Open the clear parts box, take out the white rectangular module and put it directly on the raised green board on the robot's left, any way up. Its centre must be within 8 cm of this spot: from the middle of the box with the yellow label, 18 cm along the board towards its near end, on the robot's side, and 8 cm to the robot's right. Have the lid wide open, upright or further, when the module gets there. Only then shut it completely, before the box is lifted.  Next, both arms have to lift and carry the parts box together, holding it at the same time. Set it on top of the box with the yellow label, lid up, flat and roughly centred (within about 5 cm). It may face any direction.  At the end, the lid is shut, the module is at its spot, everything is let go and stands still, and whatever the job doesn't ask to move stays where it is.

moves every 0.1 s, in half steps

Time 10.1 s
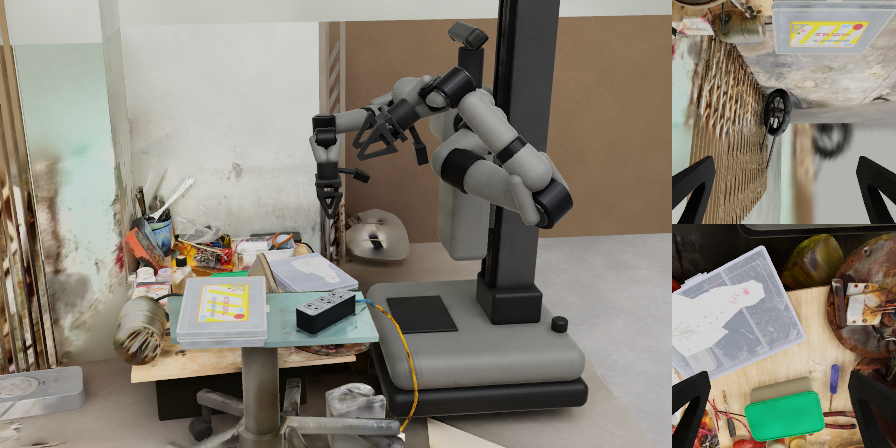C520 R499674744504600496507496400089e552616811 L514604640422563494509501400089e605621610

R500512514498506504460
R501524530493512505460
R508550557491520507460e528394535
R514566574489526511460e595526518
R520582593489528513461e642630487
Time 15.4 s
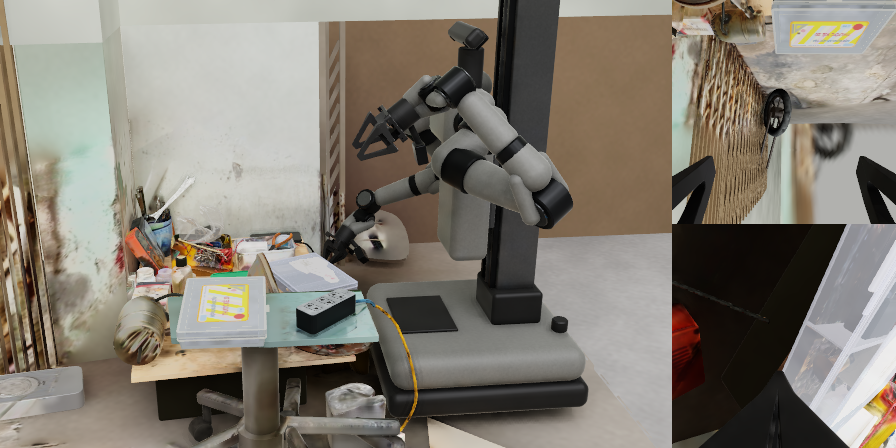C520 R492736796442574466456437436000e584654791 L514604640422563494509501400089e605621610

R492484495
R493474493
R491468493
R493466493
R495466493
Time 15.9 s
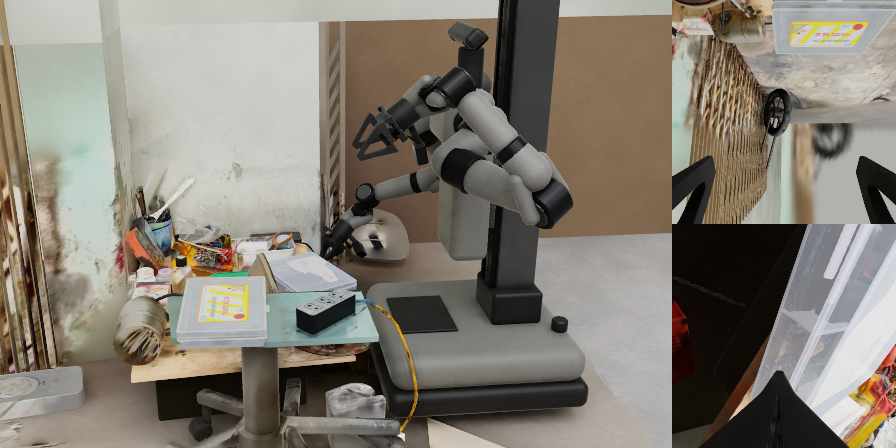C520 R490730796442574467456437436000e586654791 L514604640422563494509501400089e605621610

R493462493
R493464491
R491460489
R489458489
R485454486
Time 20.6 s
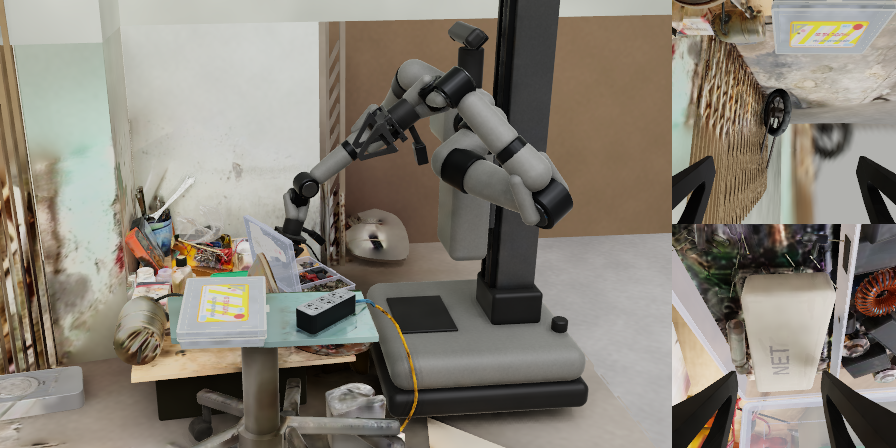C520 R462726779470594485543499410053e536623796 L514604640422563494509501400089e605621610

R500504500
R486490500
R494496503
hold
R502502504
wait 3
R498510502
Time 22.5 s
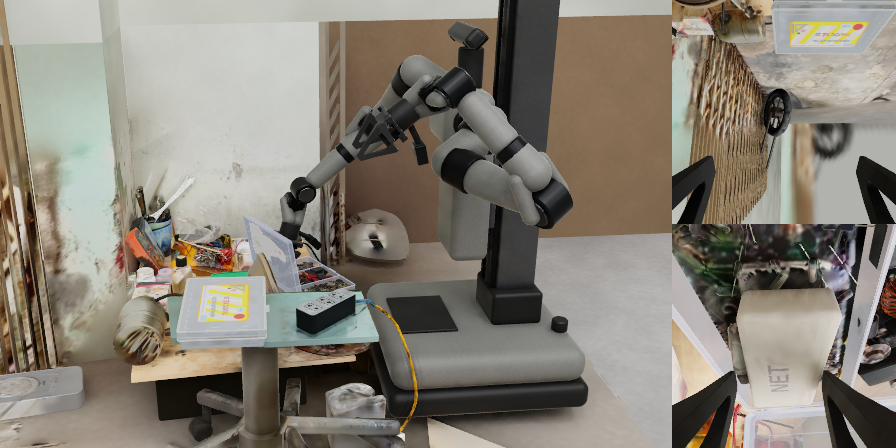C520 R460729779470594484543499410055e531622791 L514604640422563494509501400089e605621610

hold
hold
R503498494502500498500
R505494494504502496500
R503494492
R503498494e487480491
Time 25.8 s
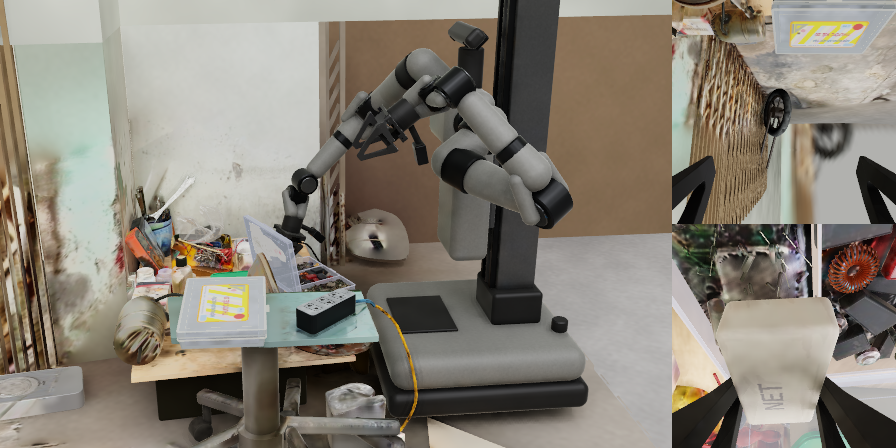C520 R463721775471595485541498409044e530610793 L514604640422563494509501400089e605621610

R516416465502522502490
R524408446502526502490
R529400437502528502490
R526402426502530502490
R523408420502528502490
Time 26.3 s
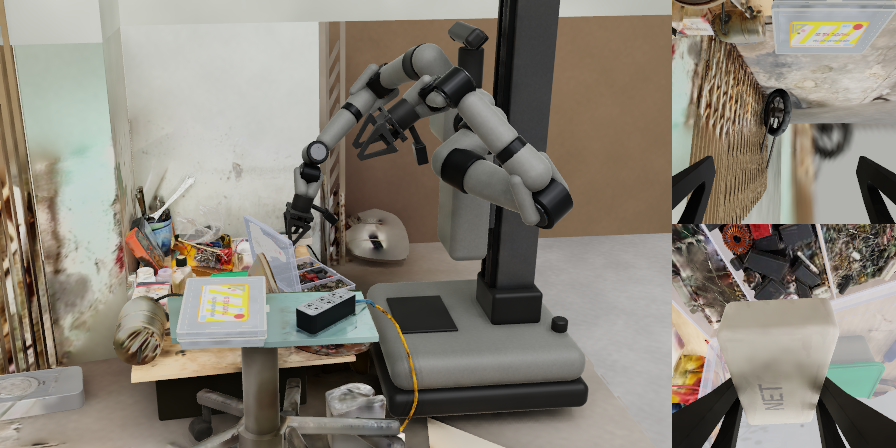C520 R471699758470595494518499402044e536594800 L514604640422563494509501400089e605621610

R524420408500520502490
R523428398500514504490
R520438391500508504490
R520446386
R519452375
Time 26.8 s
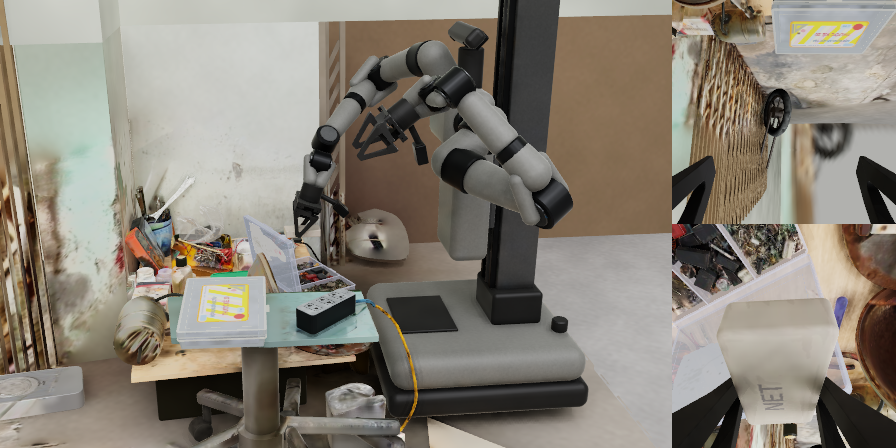C520 R478684733468595497509500400044e534590798 L514604640422563494509501400089e605621610

R520456373
R520460371e456542463
R518460367e453550455
R516466365
R520474365
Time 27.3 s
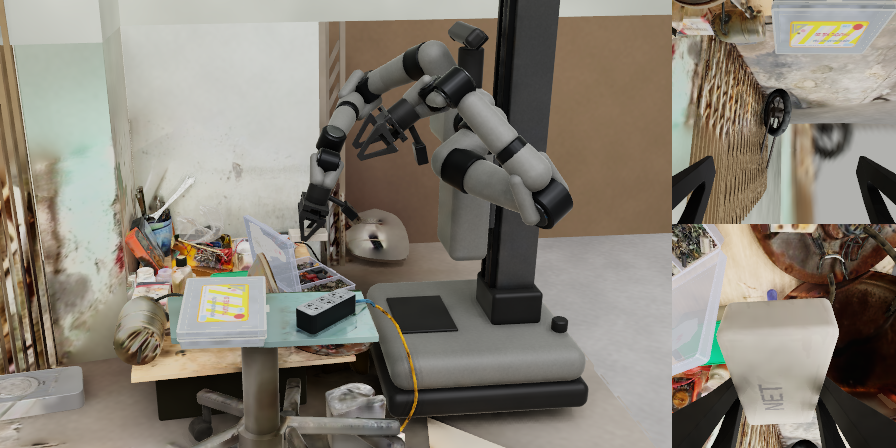C520 R483675702468595497510500401044e523599786 L514604640422563494509501400089e605621610

R515476363
R508480366
R509486364
R509488364
R507490362
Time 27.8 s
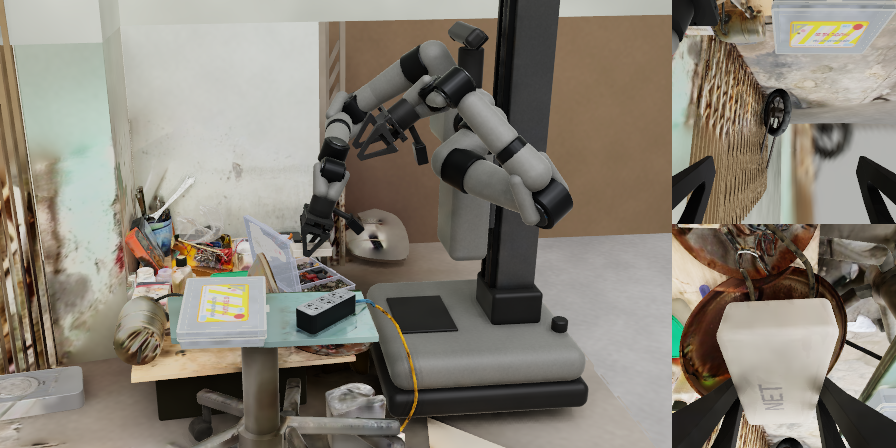C520 R485673670468595497510501401044e513608761 L514604640422563494509501400089e605621610

R507492362
R507490362
R509490362e502494367
R509494378e509484380
R509500394
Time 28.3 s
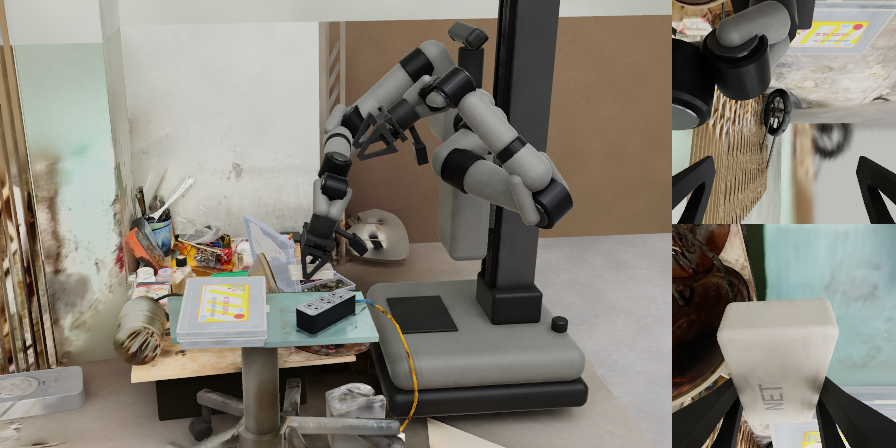C520 R486673640468595498509501400044e513611733 L514604640422563494509501400089e605621610

R507524430
R506548458
R506550485
R503536494
R501520494
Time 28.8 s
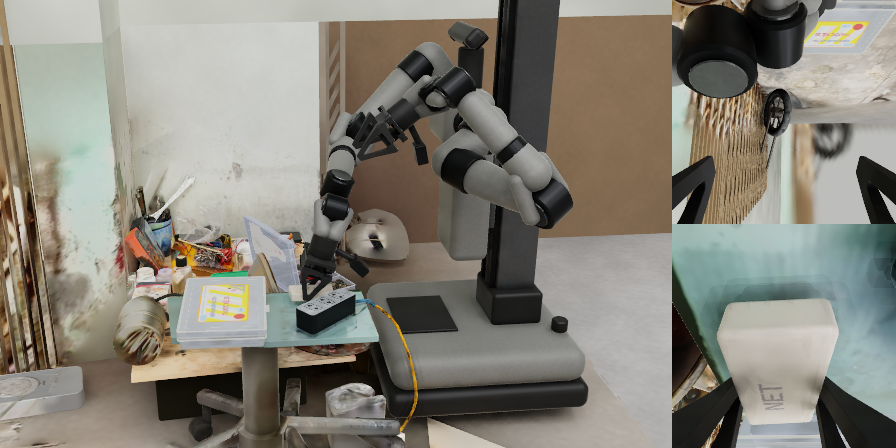C520 R487682633468595497509500400044e516613723 L514604640422563494509501400089e605621610

R503518492e503496490
R500510496e503494492
hold
R498500498500500498520
R498500498500500498520
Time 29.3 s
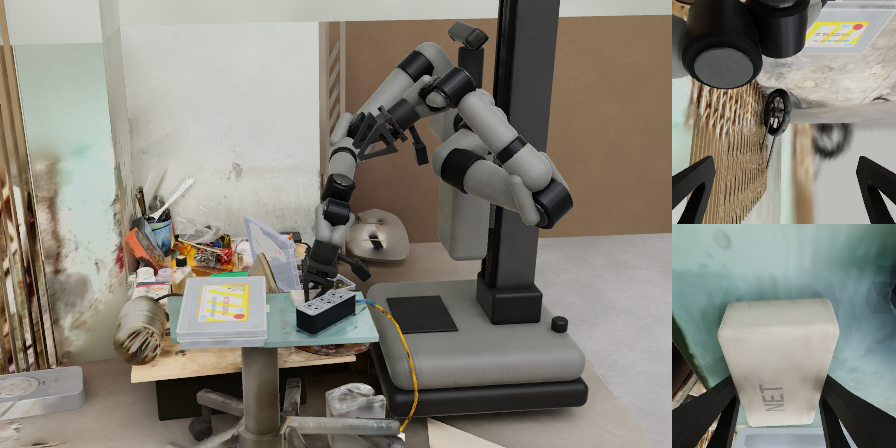C520 R488685633468595497510500400055e516613722 L514604640422563494509501400089e605621610

R498500500498502500515
R500498498
R500498496
hold
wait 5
R502476500
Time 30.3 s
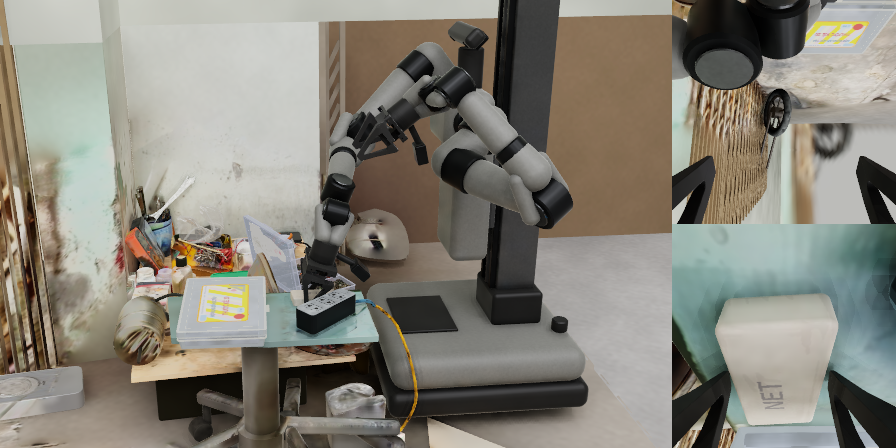C520 R488684632468595496510499401063e516612723 L514604640422563494509501400089e605621610

R504454500
R493434523500504500480
R485426549500508498480
R468450593501520494489
R457472622499530492500e478470608
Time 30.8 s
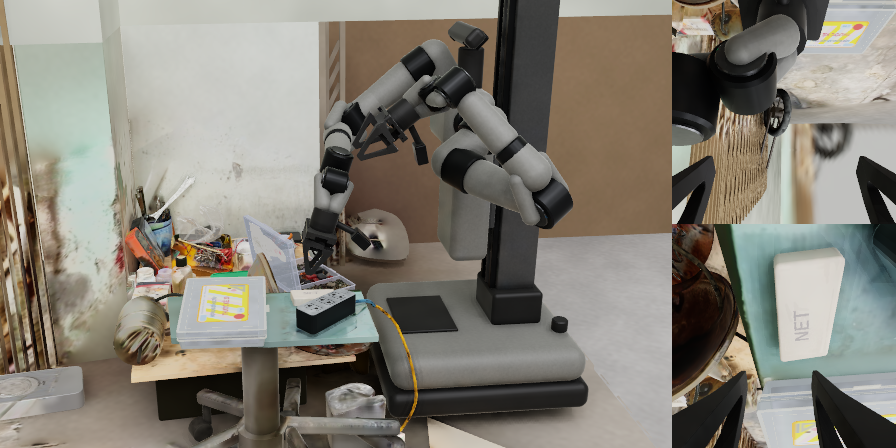C520 R488669638471595493506495400041e512608733 L514604640422563494509501400089e605621610

R453488640499532492500e485468619
R449482637497530494500
R454486630495528491500
R446488629493530491500
R442496629495530493500
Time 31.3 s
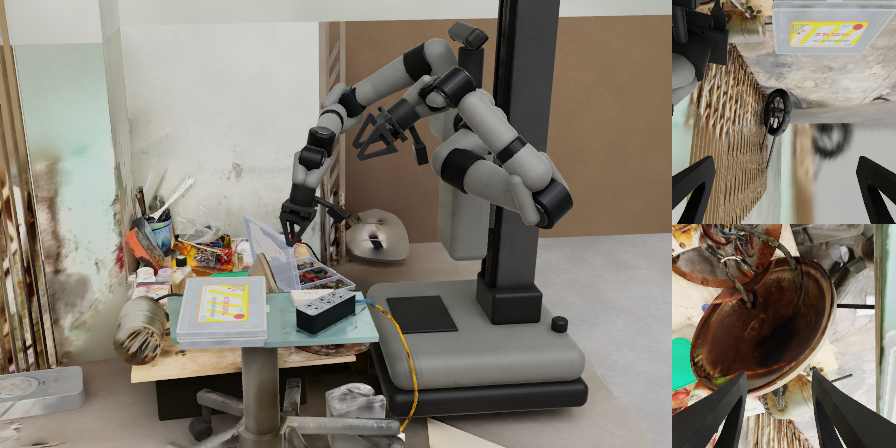C520 R476666673478598496478491403041e512602763 L514604640422563494509501400089e605621610

R442502627494528495500
R440510624494528497500
R439514622494526499500
R437522618496526498500
R436526614496524498500
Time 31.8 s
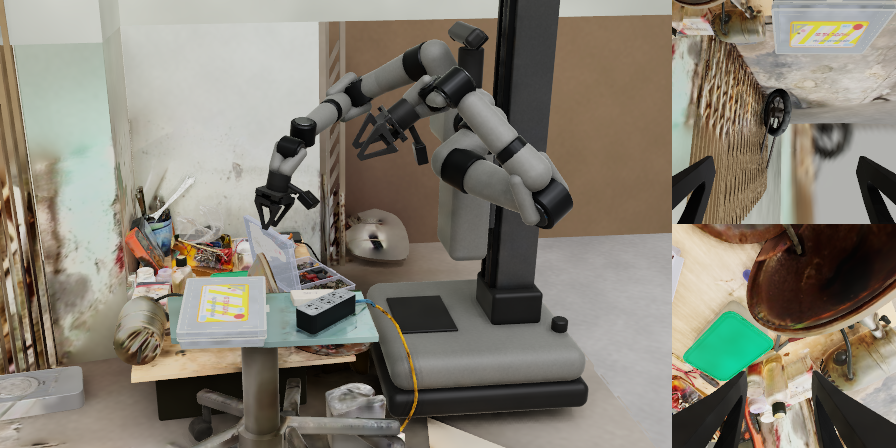C520 R460668702478597495457486411041e518599781 L514604640422563494509501400089e605621610

R432530613496524500500
R433532618496524500500
R431532617496524500500
R431530615496524500500
R438534610496526498500
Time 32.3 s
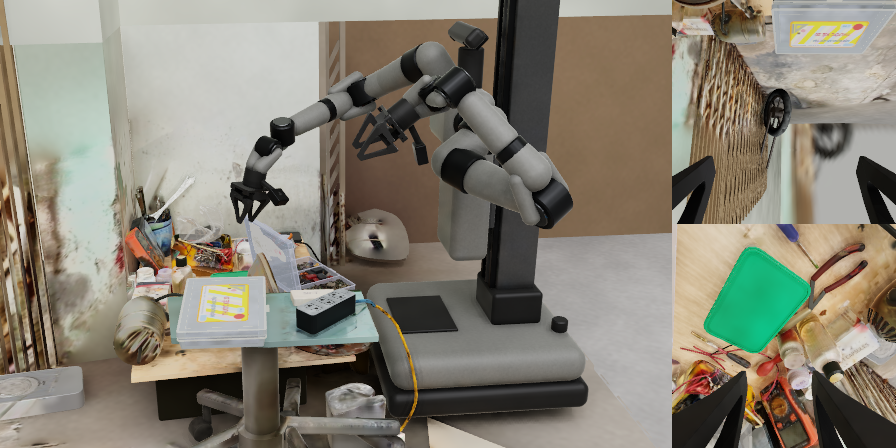C520 R442674729476597495440481422041e522600787 L514604640422563494509501400089e605621610

R442536606494528497500e505530509
R460552592496516498500e504538504
R477570584
R498586572
R504586561
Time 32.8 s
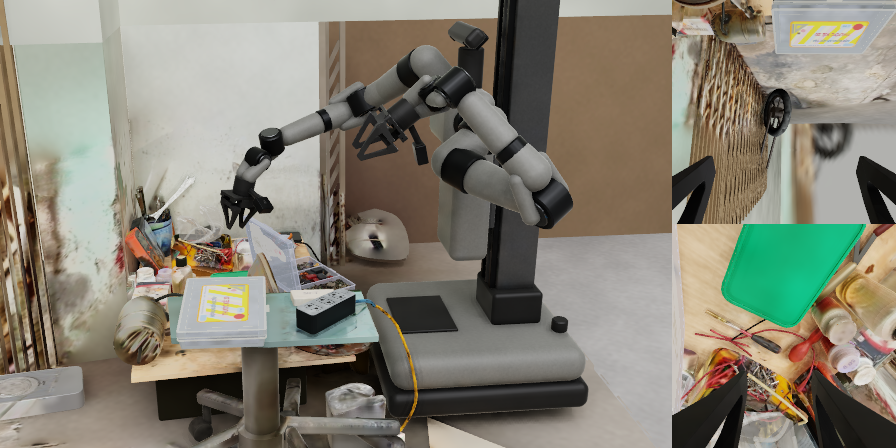C520 R434688751476597496433480429041e524606789 L514604640422563494509501400089e605621610

R530550558498502500500
R560520561
R579498567502502502500
R582492575
R592510576496500502500
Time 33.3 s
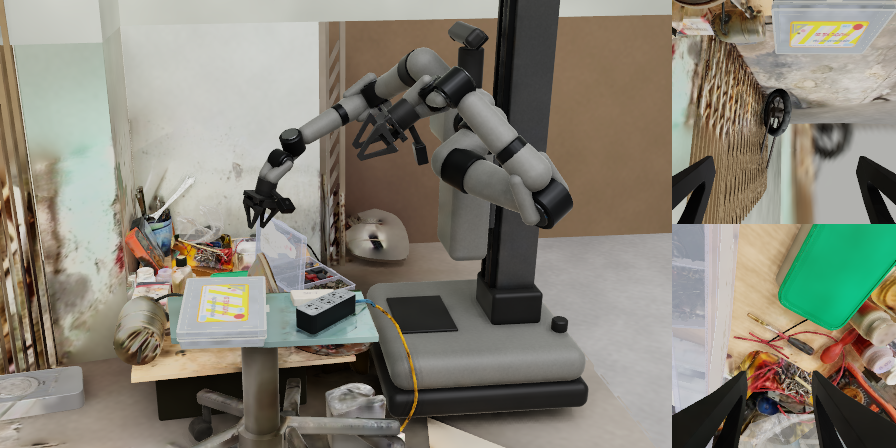C520 R448690763473596493434476429041e534602800 L514604640422563494509501400089e605621610

R596524579492500503500
R594554582492500503500
R584572575489498505500e549504531
R565588565491496507500e530532517
R554600556491498505500
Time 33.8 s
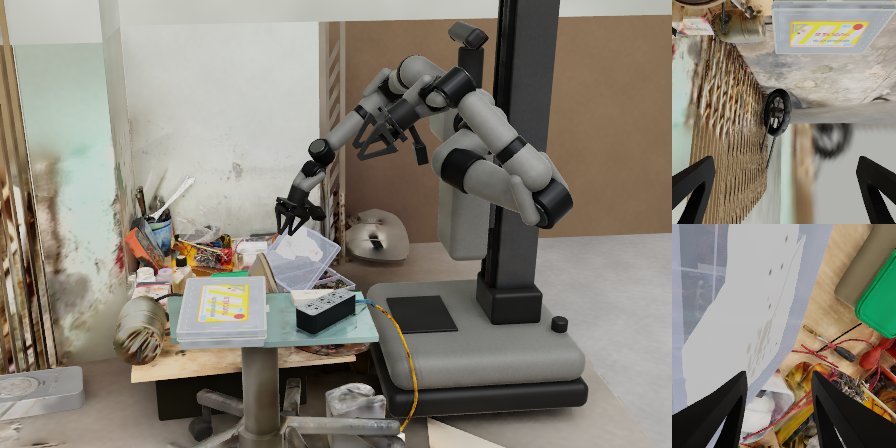C520 R467704779466592483438464430041e545600808 L514604640422563494509501400089e605621610

R532592544493500505500
R515578532495498508500
R500562516493496507500
R499558514493498507500
R499542510496500504500
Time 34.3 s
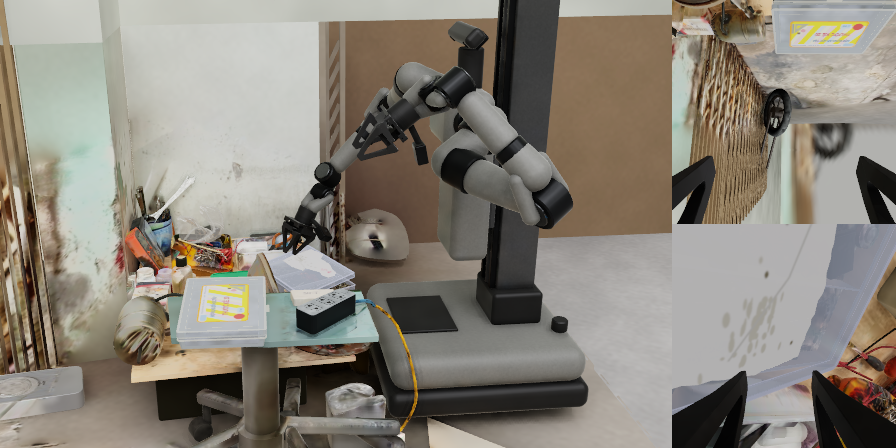C520 R468719786459589478442456432041e545612806 L514604640422563494509501400089e605621610

R504532504496498500500
R498522504496498502500
R497522508
R506518505
R506512503
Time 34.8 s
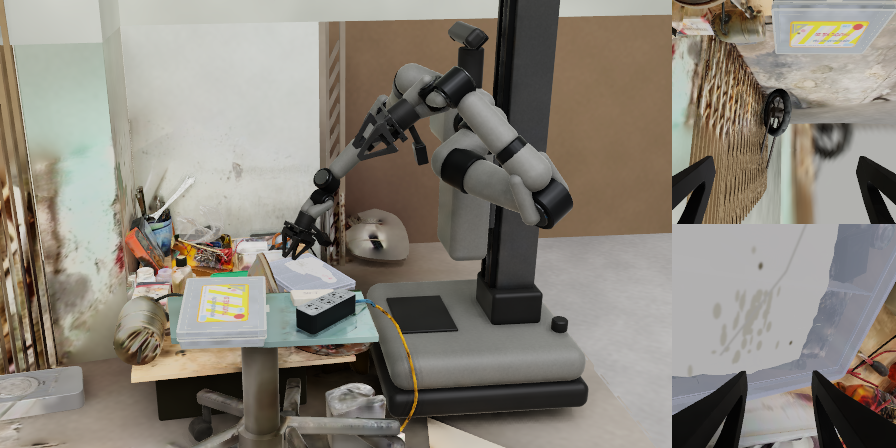C520 R467724787458587475443453432041e544617804 L514604640422563494509501400089e605621610

R508512501
R508512501
R508512501
R508512501
R508512501
R508512501
R514516498
R521520494501500494500
R529528495501500492500
R537536494501500490500
R546544481497498488500
R556552470496496485500
R562550464496498485500
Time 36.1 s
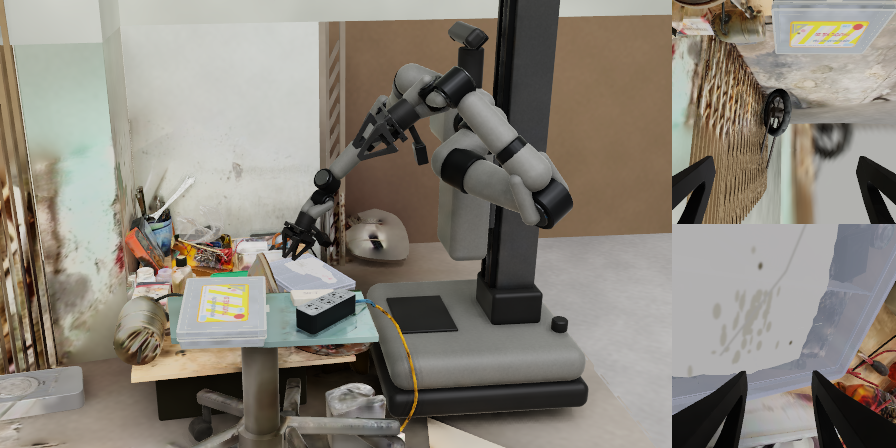C520 R467724787458587475443453432041e544617804 L514604640422563494509501400089e605621610

R571548457498498486500
R582548452498496484500
R590550445494494481500
R500500500500500500500
R500500500500500500500
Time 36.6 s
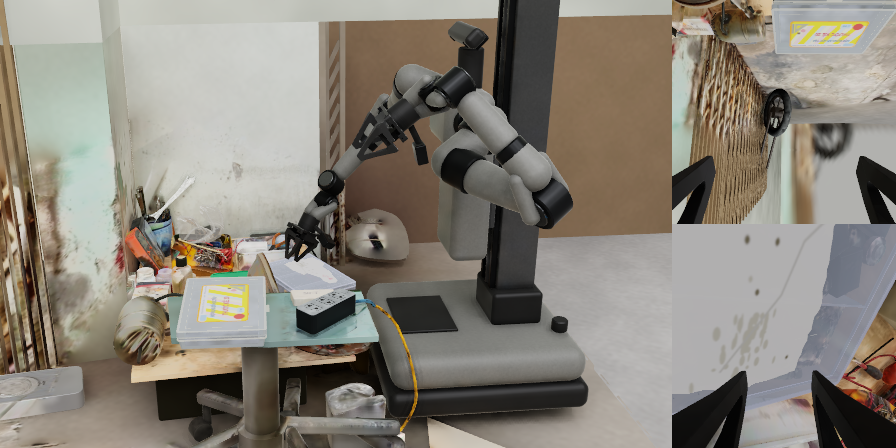C520 R469724784457587475444452433041e545616805 L514604640422563494509501400089e605621610

R504504500
R506504501
R506504501
R508506501
R508506501
R505504511
R500498522
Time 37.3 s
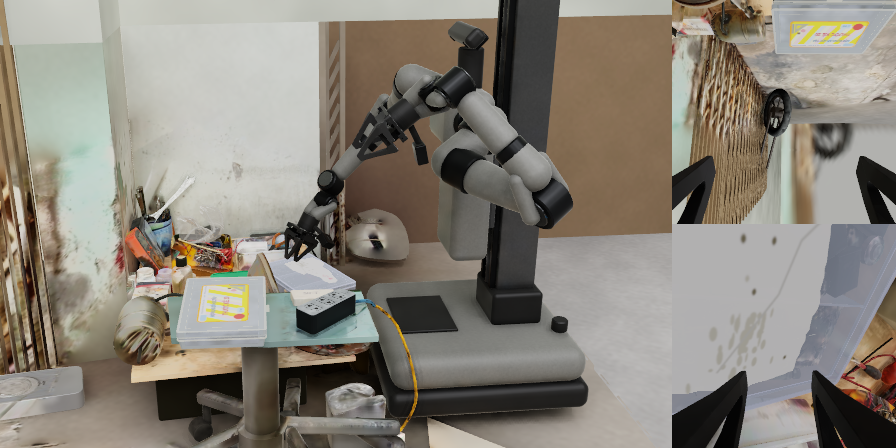C520 R469724784457586475444452433041e545616805 L514604640422563494509501400089e605621610

R497500528
R497504532
R506512517
R518518500500500496500
R529524489499500494500
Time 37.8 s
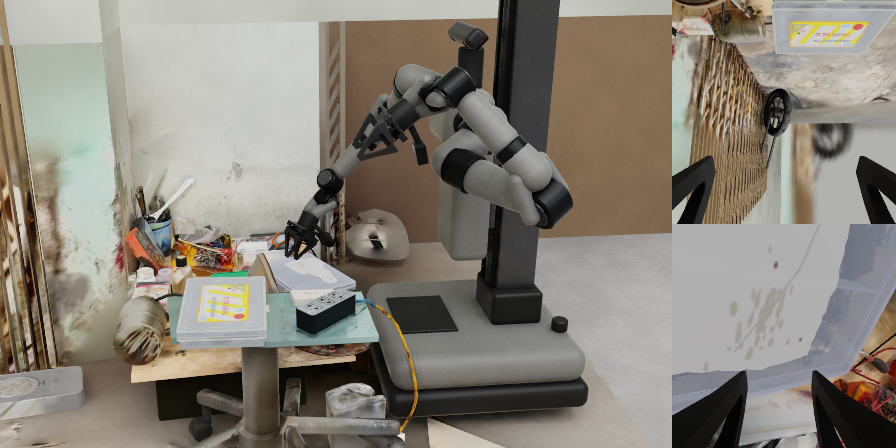C520 R469724788457587475443452433041e545616805 L514604640422563494509501400089e605621610

R538530484499498492500
R549534477497498490500
R562542470495498487500
R566542467496498485500
R570540463496496485500
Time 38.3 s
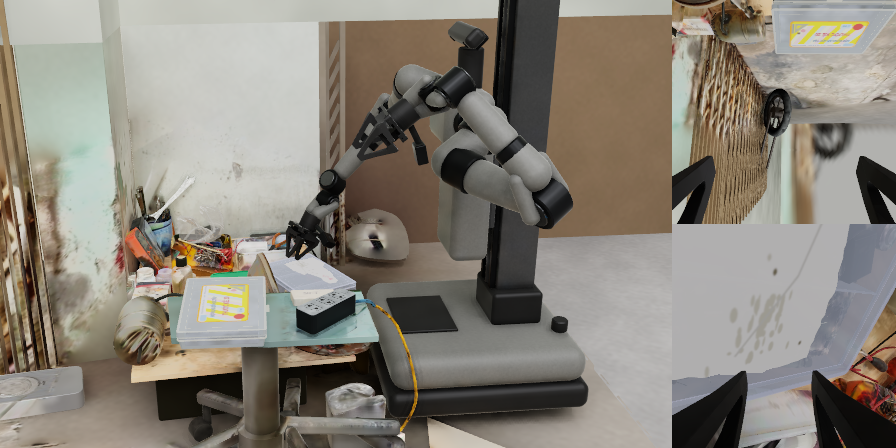C520 R470724786455586476444452433041e546615806 L514604640422563494509501400089e605621610

R574540462496496485500
R574540462496496485500
R574540464498496484500
R572540463498496484500
R565540471496498483500
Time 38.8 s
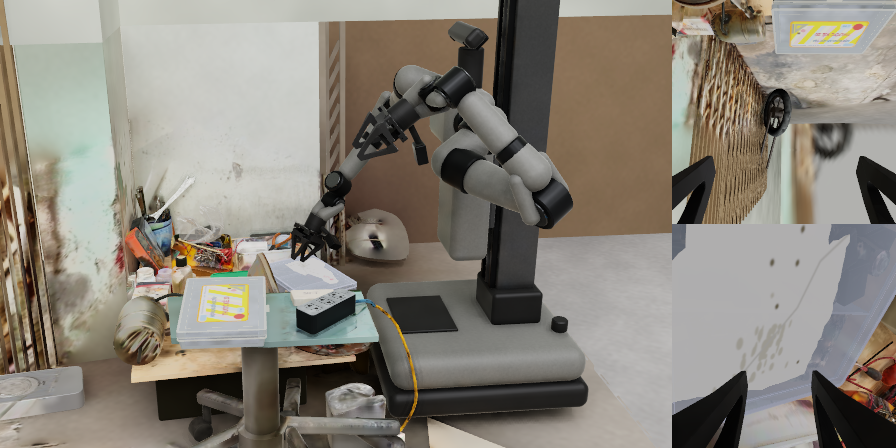C520 R474724783455586476444452433041e547614807 L514604640422563494509501400089e605621610

R561540476496498485500
R559540478498498486500
R559540478498496486500
R557540476496496483500
R559540478496496483500
R559540478496496483500
R557540478496496483500
R544528485497498488500
R529516489499498492500
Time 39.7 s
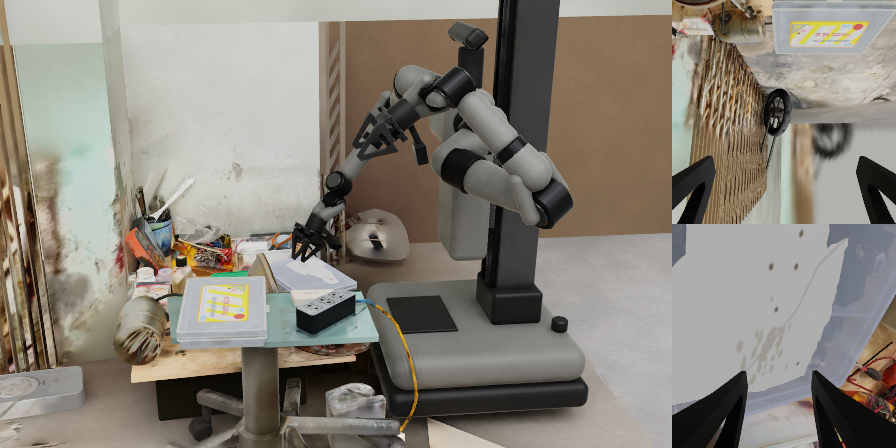C520 R474724783455586476444452433041e548613807 L514604640422563494509501400089e605621610

R521506494499498494500
R510498501500498496500
R507486509
R505476513
R496480540498500500500
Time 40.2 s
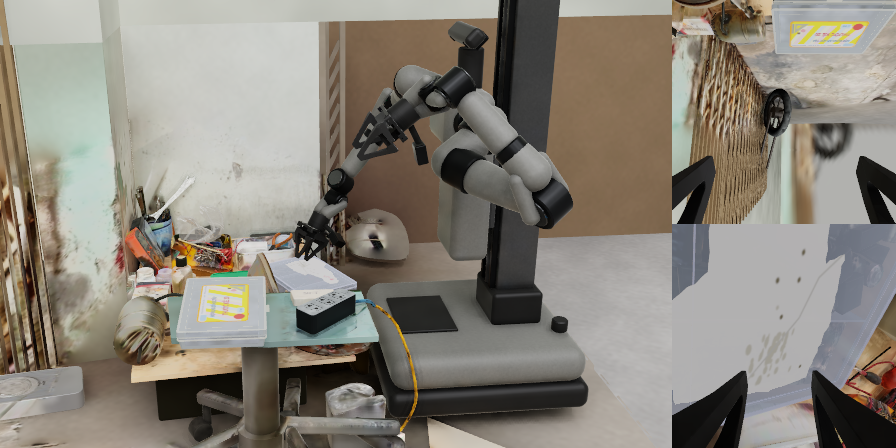C520 R477722783458587474444452433041e548612808 L514604640422563494509501400089e605621610

R486486559496500500500
R482494575496500502500
R482498571494498501500
R491508547494498499500
R497512530
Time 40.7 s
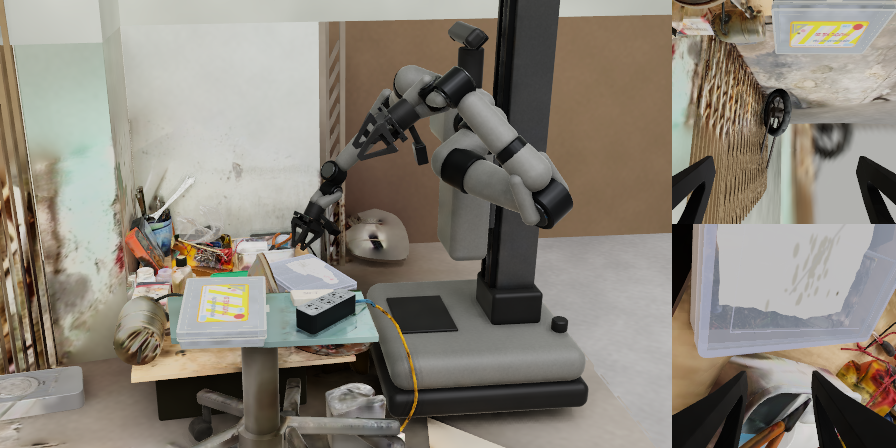C520 R473721798458586470444449434041e547613807 L514604640422563494509501400089e605621610

R499508508
R500504504
hold
R499500506
R499498506
R500498504
R500500504
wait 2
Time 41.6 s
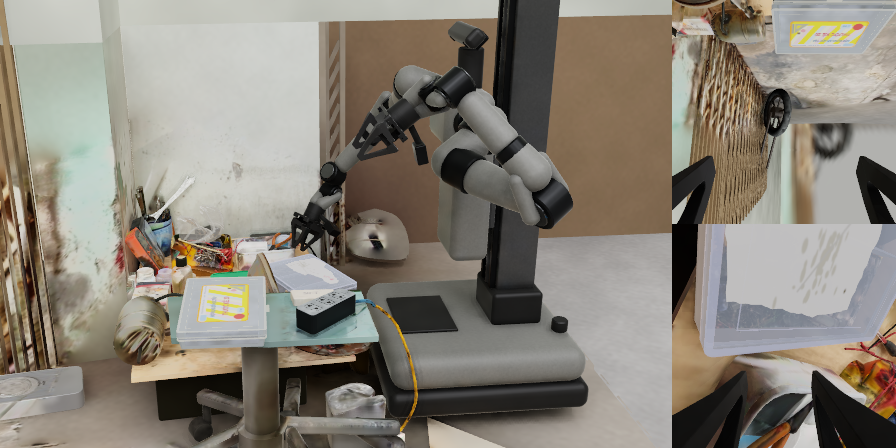C520 R473721799458585470444449434041e546615807 L514604640422563494509501400089e605621610

hold
hold
R498504500
R498508500
R498510498498500502500
R500510496
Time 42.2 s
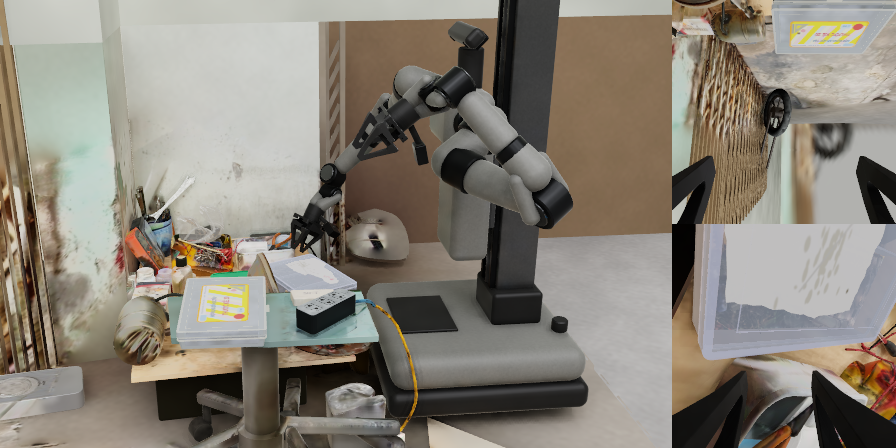C520 R473722799457585469445448434041e546616806 L514604640422563494509501400089e605621610

R500510498
R498508498
R496508500
R498510500
R500510498e508518501
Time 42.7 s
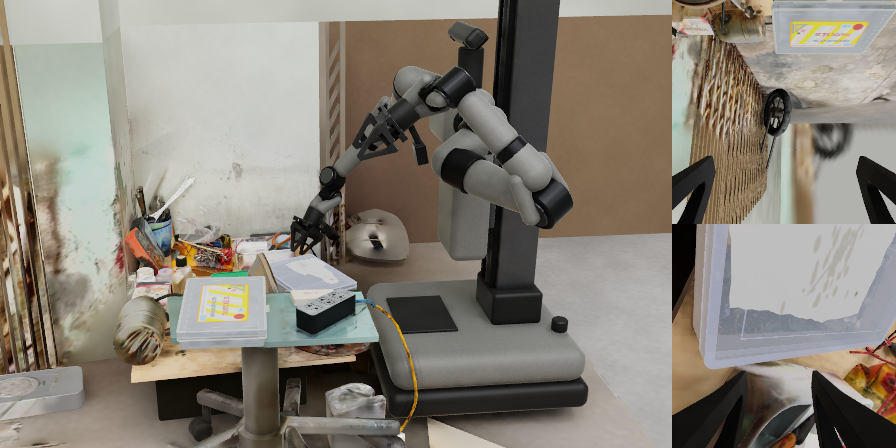C520 R472725799456584469445448435041e545619805 L514604640422563494509501400089e605621610

R500508496e510516501
R505512492
R506516497
R500514500
R498512502
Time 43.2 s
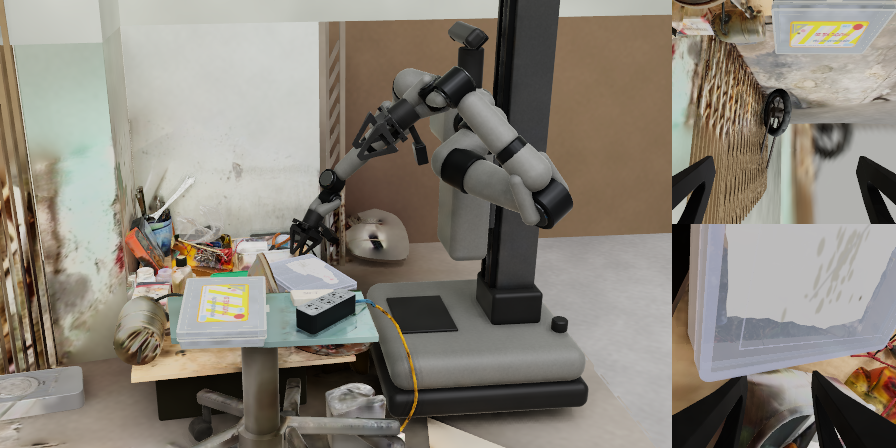C520 R472727799456584468445447435041e546622805 L514604640422563494509501400089e605621610

R500510500500500500500
R502506498
hold
hold
hold
R505500494
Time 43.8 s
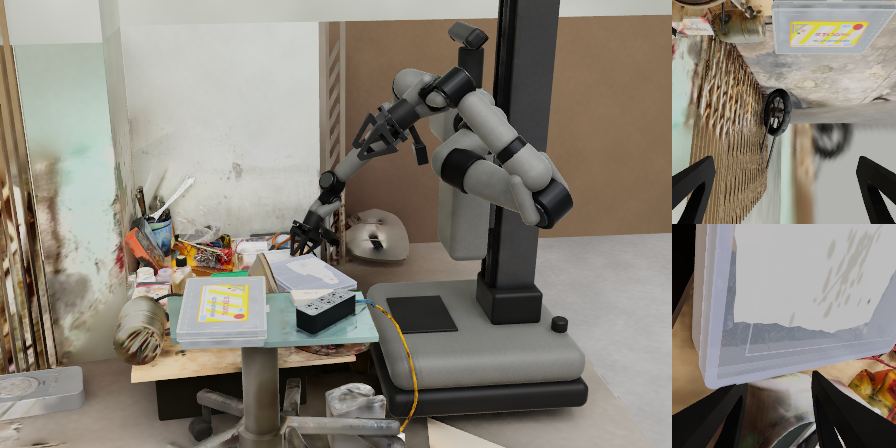C520 R472728799457584468445448435041e546622804 L514604640422563494509501400089e605621610

R509500489
R518500482
R526504479
R533506477
R537508476
